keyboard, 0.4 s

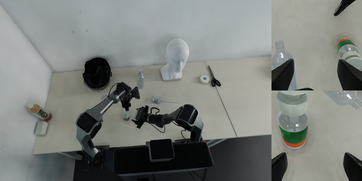R -23 999 401, -68 60 42, 41 -16 90, 79. L -87 893 457, -5 98 17, 15 17 -97, 61. Camera 1050, -2 85 52, 100 2 0

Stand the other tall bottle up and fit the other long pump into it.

R> d43 r10 w24 e2 l10 L> a21 f21 w47 i2 q3 j6
